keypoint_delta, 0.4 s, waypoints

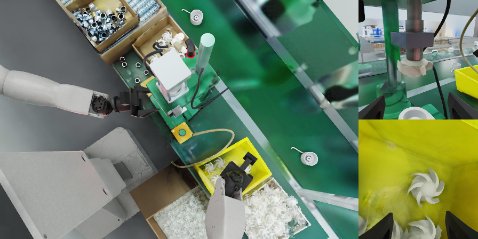R 236 1058 -96, 38 92 13, 75 -23 -62, 54. L -88 937 174, 98 -16 7, 7 0 -100, 66. Camera 1117, -1 99 11, 100 1 0

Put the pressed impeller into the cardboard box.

R500494505502499509508497502 L501498503501498496499497505
